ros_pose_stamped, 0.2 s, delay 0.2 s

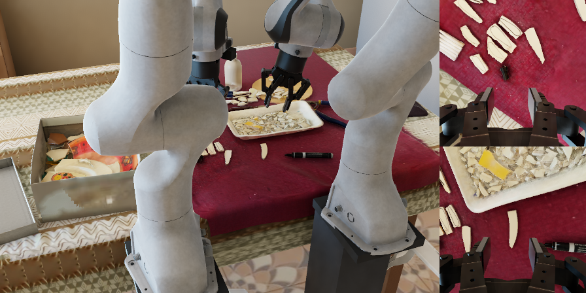R 329 -162 144, 5 23 -97, -37 -90 -23, 40. L 324 45 161, 1 1 -100, -77 -64 -2, 35. Camera -778 377 807, 79 -27 -55, -32 -95 0
right_pose: {position: {x: 0.3287, y: -0.1624, z: 0.1438}, orientation: {x: -0.974, y: 0.193, z: -0.005, w: 0.118}}
right_gripper: {position: 0.0402}
left_pose: {position: {x: 0.3240, y: 0.0454, z: 0.1607}, orientation: {x: -0.905, y: 0.426, z: -0.004, w: 0.007}}
left_gripper: {position: 0.0355}

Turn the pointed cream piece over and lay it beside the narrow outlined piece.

right_pose: {position: {x: 0.3305, y: -0.1666, z: 0.1726}, orientation: {x: -0.954, y: 0.159, z: -0.002, w: 0.255}}
right_gripper: {position: 0.0403}
left_pose: {position: {x: 0.3233, y: 0.0017, z: 0.0959}, orientation: {x: -0.942, y: 0.334, z: -0.003, w: 0.000}}
left_gripper: {position: 0.0356}
